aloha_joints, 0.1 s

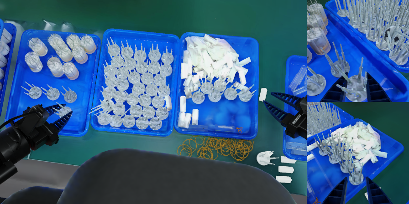R joints 0 -48 3 -70 61 -59 -12, 361 -308 105, 52 70 -49, 80 -60 0, 28. L joints 28 30 4 -93 -74 -40 10, 265 273 47, 68 -50 -53, -60 -80 -1, 26. Camera 128 -7 931, 22 3 -98, 13 -99 0
[0.480, 0.521, 0.068, -1.631, -1.296, -0.701, 0.177, 0.26, -0.005, -0.840, 0.054, -1.225, 1.059, -1.030, -0.212, 0.28]

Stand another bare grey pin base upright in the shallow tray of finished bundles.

[0.463, 0.506, 0.068, -1.591, -1.285, -0.711, 0.210, 0.12, -0.048, -0.802, 0.071, -1.151, 1.072, -1.035, -0.252, 0.27]
